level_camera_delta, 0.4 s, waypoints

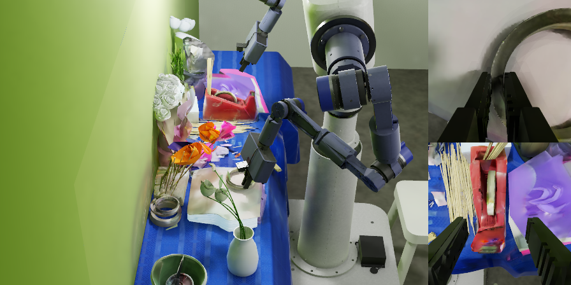R 102 1339 2152, -43 90 4, 7 -1 100, 40. L 100 1474 1664, -33 94 -9, -27 0 96, 9. Camera 1552, 0 62 79, 100 0 0

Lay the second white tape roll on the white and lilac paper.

R501501496499499500501 L500502499500500500517
